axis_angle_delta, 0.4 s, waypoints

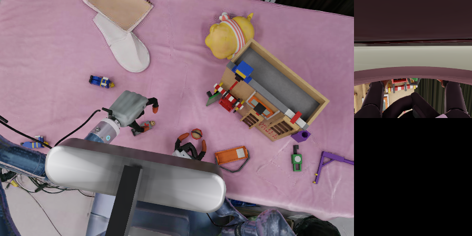R 369 -69 33, 94 -23 -26, 24 97 1, 48, tips 29 96 124, 23 136 141, 4 69 73, -14 77 67, -32 79 67. L 385 77 156, -9 -49 -87, 97 -24 4, 42, tips -17 90 123, -3 127 150, 7 71 81, 25 77 72, 45 80 77. Camera 228 -36 1111, 18 4 -98, 20 -98 0

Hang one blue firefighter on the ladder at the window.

right position: 1.2 -0.2 -0.4; rotation: 0.69 0.32 -0.66 0.1; gripper: 5.4; thumb: 0.0 0.1 -0.1; little: 0.0 0.0 0.0
left position: 0.0 0.0 0.0; gripper: 4.9; thumb: 0.0 0.0 0.0; index: 0.0 0.0 0.0; ring: 0.0 0.0 0.0
